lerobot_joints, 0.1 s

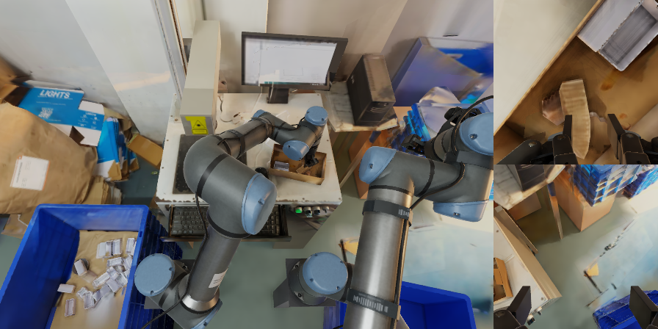R joints -109 -54 -113 -75 82 16, 269 -519 416, 39 -28 -88, -60 -80 -1, 88. L joints -126 -124 -86 -57 88 205, 474 -274 58, 1 -5 -100, 89 47 -1, 34. Camera -129 -2 1048, 51 -2 -86, -1 -100 2
{"right_j1.pos": -108.5, "right_j2.pos": -54.0, "right_j3.pos": -112.6, "right_j4.pos": -75.5, "right_j5.pos": 82.0, "right_j6.pos": 15.7, "right_grip.pos": 100, "left_j1.pos": -126.0, "left_j2.pos": -124.4, "left_j3.pos": -85.8, "left_j4.pos": -57.5, "left_j5.pos": 87.8, "left_j6.pos": 205.2, "left_grip.pos": 39}

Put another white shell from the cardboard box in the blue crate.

{"right_j1.pos": -108.5, "right_j2.pos": -54.0, "right_j3.pos": -112.6, "right_j4.pos": -75.5, "right_j5.pos": 82.0, "right_j6.pos": 15.7, "right_grip.pos": 100, "left_j1.pos": -124.3, "left_j2.pos": -122.5, "left_j3.pos": -87.5, "left_j4.pos": -58.2, "left_j5.pos": 88.6, "left_j6.pos": 218.4, "left_grip.pos": 39}
